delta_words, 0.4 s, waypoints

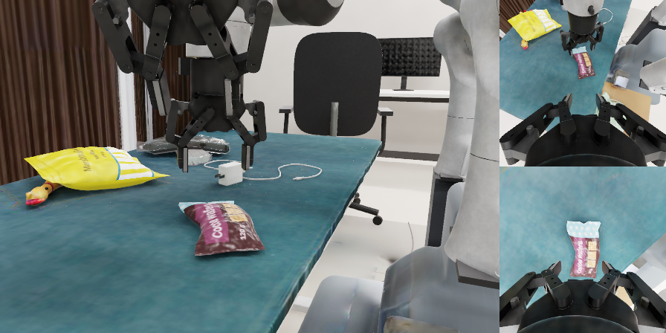R -50 138 578, -3 100 1, 96 3 29, 85. L -49 22 365, 2 88 48, 100 -1 -3, 51. Camera 244, 0 23 97, 100 0 0

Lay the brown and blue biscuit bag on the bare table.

R right 13 up 3 away 5 tipright 2 L right 0 tipaway 0 close 1
